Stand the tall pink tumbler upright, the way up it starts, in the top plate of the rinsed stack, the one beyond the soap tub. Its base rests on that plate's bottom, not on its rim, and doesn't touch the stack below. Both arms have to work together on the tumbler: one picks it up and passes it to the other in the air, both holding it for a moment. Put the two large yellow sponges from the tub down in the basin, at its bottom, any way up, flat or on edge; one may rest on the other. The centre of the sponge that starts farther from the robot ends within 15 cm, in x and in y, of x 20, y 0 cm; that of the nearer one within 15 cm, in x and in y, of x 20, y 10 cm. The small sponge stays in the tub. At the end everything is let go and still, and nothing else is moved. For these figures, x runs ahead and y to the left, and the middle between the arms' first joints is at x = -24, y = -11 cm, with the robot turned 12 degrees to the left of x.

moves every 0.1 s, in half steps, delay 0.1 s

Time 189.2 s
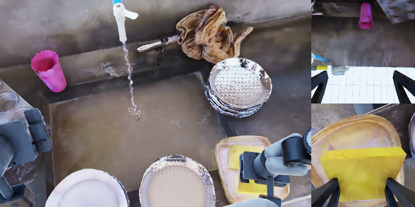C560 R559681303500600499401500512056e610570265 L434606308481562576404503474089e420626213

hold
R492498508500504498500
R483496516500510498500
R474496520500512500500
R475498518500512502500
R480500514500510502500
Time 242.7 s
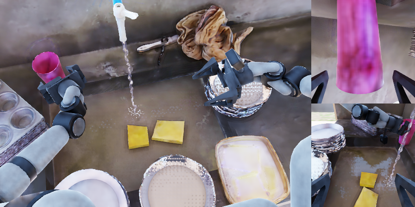C560 R524660357406521473472500596089e604602304 L413680386438533571425500434088e420627271

L482518524
L483518525
L494512515
L499510514
L494510517
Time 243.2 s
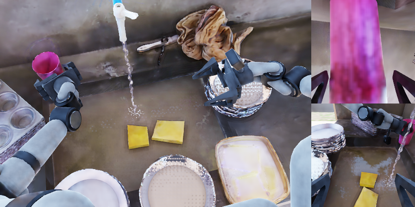C560 R524660357406521473472500596089e604602304 L408683390438535570425501433088e422629275

L490510516
L497506512
L500506510
L498506510
L495506511
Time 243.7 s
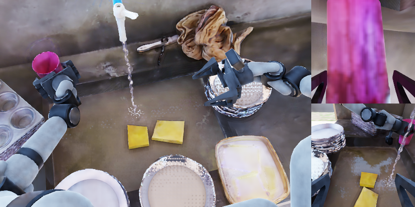C560 R524660357406521473472500596089e604602304 L406685393438536570425501433088e425630277

L497506512
L497506512
L500504508e505492512
L503502503e502492509
L506500501
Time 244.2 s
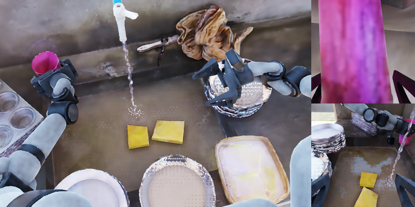C560 R524660357406521473472500596089e604602304 L403685395437535570426500433088e426630279

L506504501
L506506500
L506506500
L506504500
L504502501
hold
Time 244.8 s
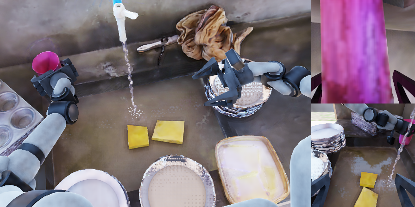C560 R524660357406521473472500596089e604602304 L404685395438535570425500434088e426630279

hold
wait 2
L499502504
L500504510502500500500
L498500508502500500494
L499496504502500500494
